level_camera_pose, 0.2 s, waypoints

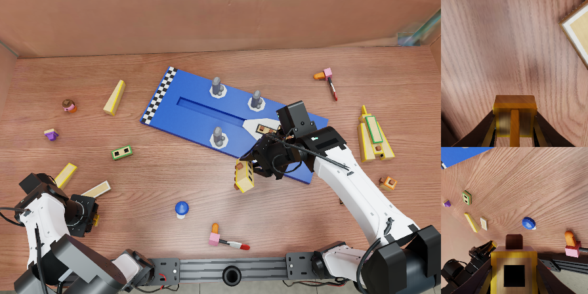R 68 723 230, -67 74 0, 58 53 -62, 32. L -368 843 99, 3 100 -2, 16 2 99, 31. Camera 909, 0 93 36, 100 0 0
R517681308433574500558553438032 L408711275503600498516502599031

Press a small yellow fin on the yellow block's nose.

R517684306434575505566562457018 L413705279505600506540493591018
